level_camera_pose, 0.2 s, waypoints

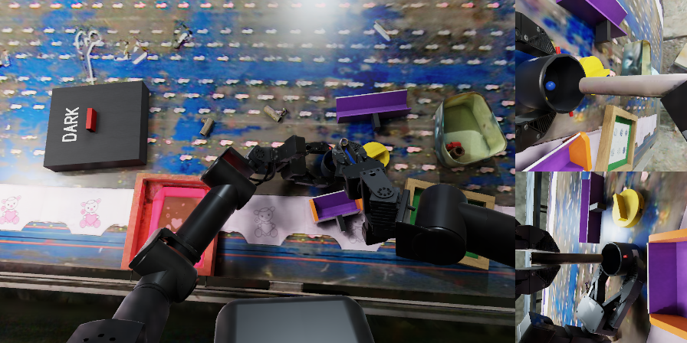R 136 834 303, -16 64 75, -98 0 -21, 18. L 136 1000 313, 88 46 6, 7 0 -100, 72. Camera 1015, -8 95 29, 100 8 0
R534709326484564575402500479018 L534750328588546506507500400072

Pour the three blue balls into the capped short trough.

R534709326484564575402500479000 L534750328589546506507500400031
